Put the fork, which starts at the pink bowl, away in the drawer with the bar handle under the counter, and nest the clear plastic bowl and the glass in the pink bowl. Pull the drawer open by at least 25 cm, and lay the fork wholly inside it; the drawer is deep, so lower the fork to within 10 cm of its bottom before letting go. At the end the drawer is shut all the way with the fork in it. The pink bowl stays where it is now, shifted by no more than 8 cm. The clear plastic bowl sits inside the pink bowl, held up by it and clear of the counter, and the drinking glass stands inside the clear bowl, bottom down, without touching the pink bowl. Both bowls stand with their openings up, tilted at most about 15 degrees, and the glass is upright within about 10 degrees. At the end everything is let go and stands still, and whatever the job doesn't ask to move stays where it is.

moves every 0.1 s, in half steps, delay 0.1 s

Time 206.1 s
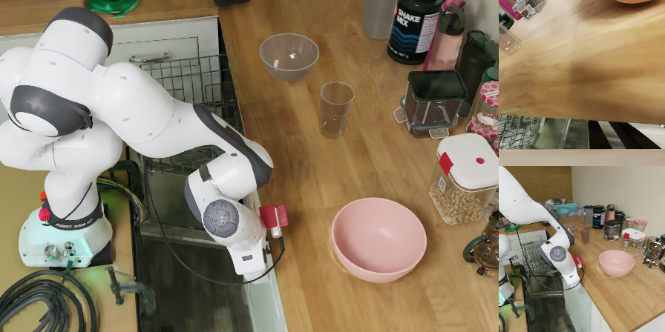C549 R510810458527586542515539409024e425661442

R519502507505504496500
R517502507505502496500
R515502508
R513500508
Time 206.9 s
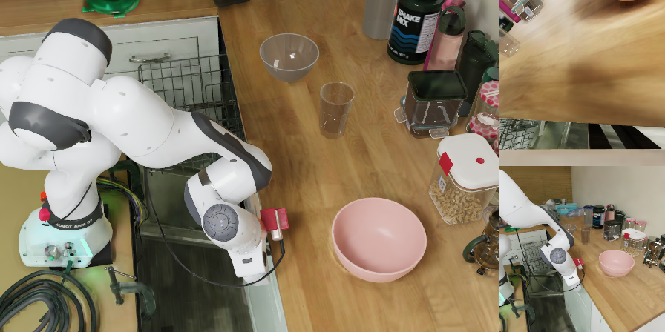C549 R511811458529586543514541410024e425663438

R513492506
R513492506
R513492506
R513492506
R483480507501498502515
R456470506500496506515
R446468503498496507507
R436468495495496512500
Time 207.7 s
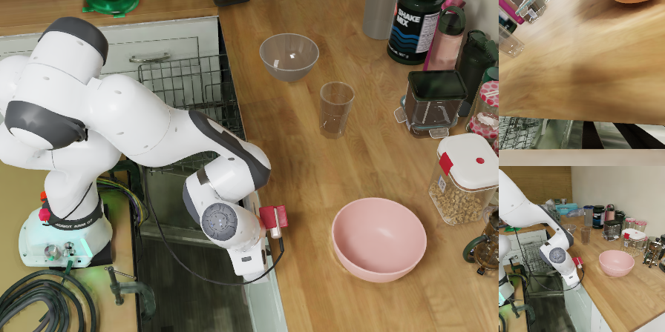C549 R510808460529584545515543411038e421661440

R427478494492494515500
R418480499487492519500e458458598
R413484503486494523500
R410472514484494530500
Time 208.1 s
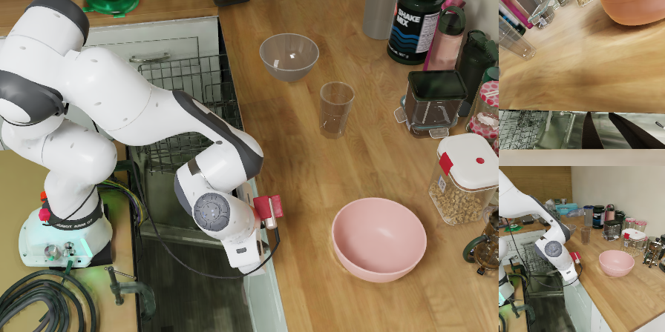C549 R508799459529585544517540410038e413657447

R410458527485494532500
R416432546485494532500
R418412560485492532500
R423406575490494533500
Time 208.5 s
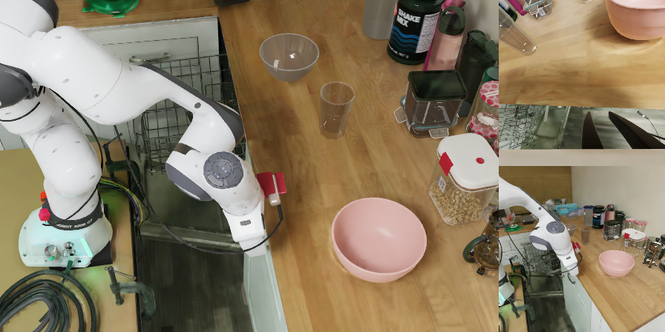C549 R506786459520592533517530406038e400655452

R430410581490494533500
R441426590494494533500
R451442598494496533500
R460478597494496533500
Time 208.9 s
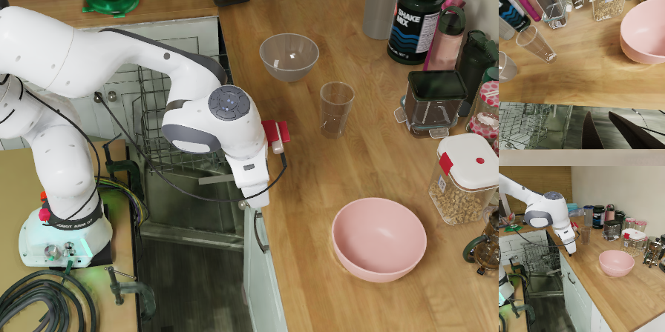C549 R505762471517594529518526405038e384656453

R465506595494496533500
R469528594495496535500
R464550570496496535500
R469566575496496535500
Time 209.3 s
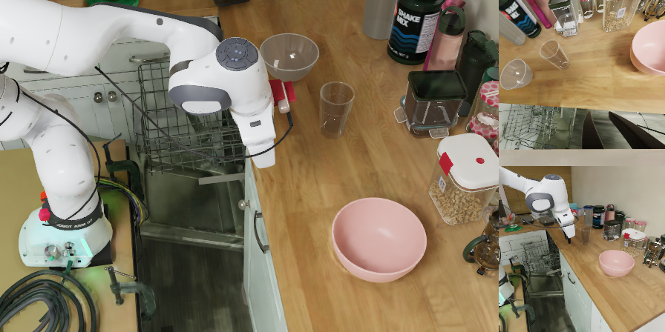C549 R508749483516595527518525405038e382656454

R476578581496498535500
R481582598496498535500
R479586585496498535500
R482590588496498533500
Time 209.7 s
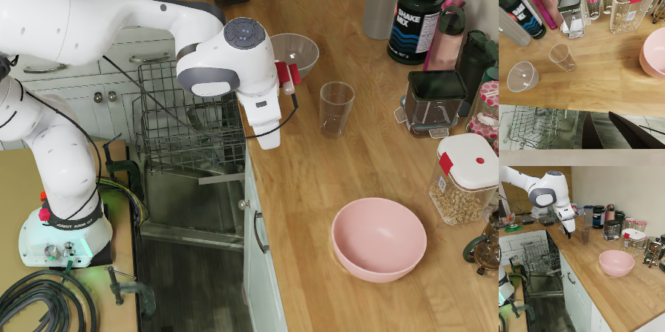C549 R510747493514595527518524405038e386655455

R486594588496498533500
R489594598496500533500
R484594581495500531500
R487596584495500531500
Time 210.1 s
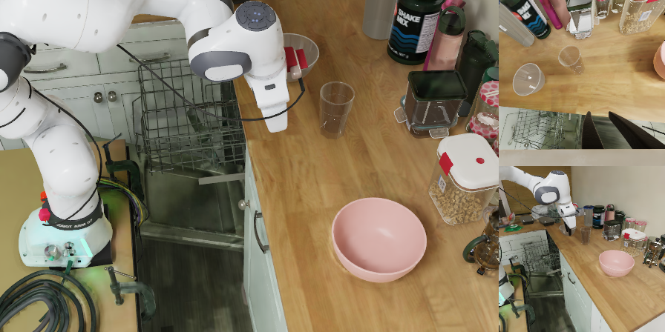C549 R514746504513595527518525405038e393653458

R488598588495500531500
R491598597495500531500
R485600578495500531500
R486602582495498531500
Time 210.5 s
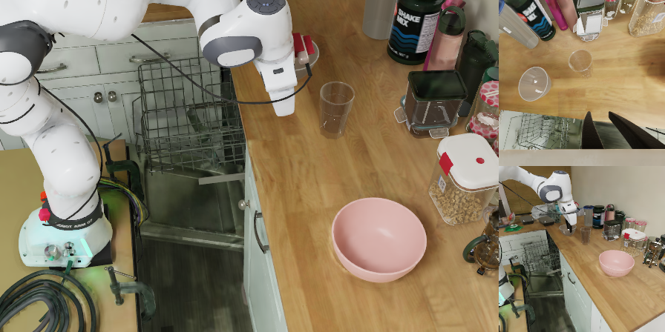C549 R518746517512596527518525405038e400652463

R487604584495500529500
R490604593495500529500
R483604577493500530500
R484606581493500530500
